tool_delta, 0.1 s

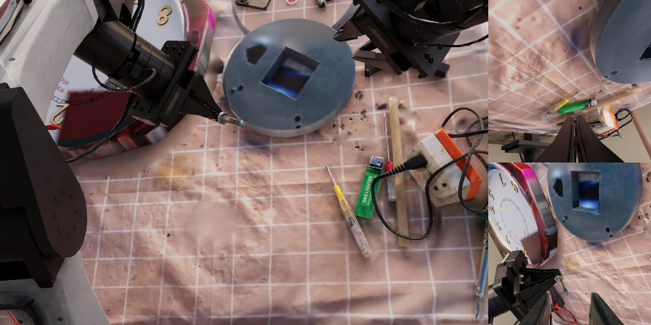R 16 486 367, -60 73 33, 58 67 -46, 27. L -162 584 355, 53 84 -13, 50 -18 85, 3. Camera 692, -19 88 43, 98 21 0

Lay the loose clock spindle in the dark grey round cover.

R515508469498508489501 L514513504507511527497
